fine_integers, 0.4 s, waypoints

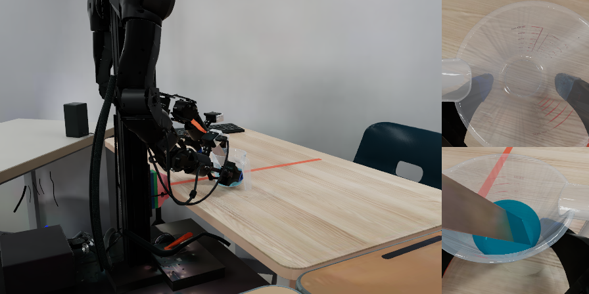R 243 -74 30, 90 22 -38, 23 -97 0, 82. L 302 126 25, 58 17 -79, 28 -96 0, 81. Camera -338 -1091 387, 46 85 -24, 88 -48 0
24312,-7417,2964,-24852,-2891,-16714,8158,30215,12647,2489,-28604,-4107,-9718,8099

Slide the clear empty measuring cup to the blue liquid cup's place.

22962,-5074,3694,-21799,-8053,-14619,7628,33791,8144,3656,-30315,2975,-10446,7612
